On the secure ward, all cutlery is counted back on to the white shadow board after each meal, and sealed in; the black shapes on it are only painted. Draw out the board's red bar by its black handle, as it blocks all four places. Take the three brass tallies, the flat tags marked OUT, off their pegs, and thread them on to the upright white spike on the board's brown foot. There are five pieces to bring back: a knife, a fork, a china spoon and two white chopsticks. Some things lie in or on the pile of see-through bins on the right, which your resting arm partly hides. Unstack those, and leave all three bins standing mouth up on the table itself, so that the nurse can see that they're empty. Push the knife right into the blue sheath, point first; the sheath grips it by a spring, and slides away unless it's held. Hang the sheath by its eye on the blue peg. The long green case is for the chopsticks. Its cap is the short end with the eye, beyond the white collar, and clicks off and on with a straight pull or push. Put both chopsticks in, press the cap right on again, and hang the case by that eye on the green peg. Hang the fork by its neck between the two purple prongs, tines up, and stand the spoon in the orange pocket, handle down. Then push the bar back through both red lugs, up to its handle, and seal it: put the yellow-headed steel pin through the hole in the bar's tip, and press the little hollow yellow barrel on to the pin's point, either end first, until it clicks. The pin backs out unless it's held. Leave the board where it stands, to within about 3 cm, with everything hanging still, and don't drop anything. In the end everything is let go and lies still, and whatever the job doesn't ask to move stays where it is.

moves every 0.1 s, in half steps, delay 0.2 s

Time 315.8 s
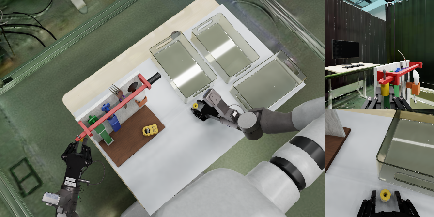C572 R534798353437561548561501579036e622693312 L441729308526466590596499472015e448724176

hold
R500500500501500498465
R500500500501500498465
R498500499500500500477
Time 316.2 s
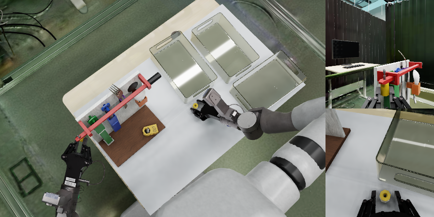C572 R534798353438562548561500579024e622693312 L441729308526466590596499472015e448724176

R496498499500500500481
R496498499500500500481
R498498499499500502481
hold
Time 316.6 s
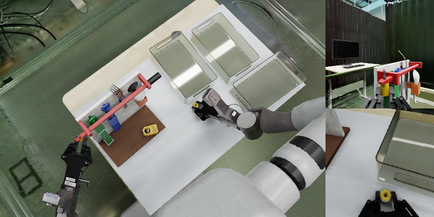C572 R534798353438562548561500579021e622693312 L441729308526466590596499472015e448724176

hold
hold
hold
R505476487500498500490
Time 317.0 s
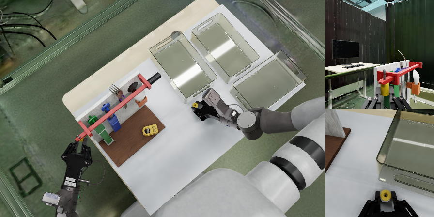C572 R534798353438562548561500579021e623692313 L441729308526466590596499472015e448724176

R508450473501496498490
R473430458501482498490
R437424451498472499490
R417418454499468502490
R413414459501466503490
